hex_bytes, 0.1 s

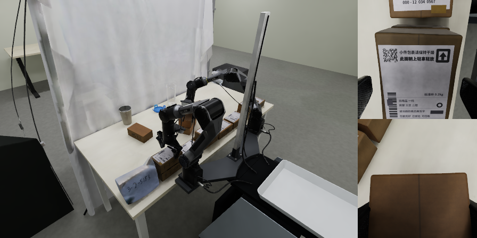R 46 713 1048, -17 86 -47, -93 2 36, 78. L -50 688 727, -1 100 1, 68 1 -73, 98. Camera 815, 0 56 83, 100 0 0

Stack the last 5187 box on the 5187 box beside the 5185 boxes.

77485B7257827CA97C53B7EF7B47A08757F37EC001
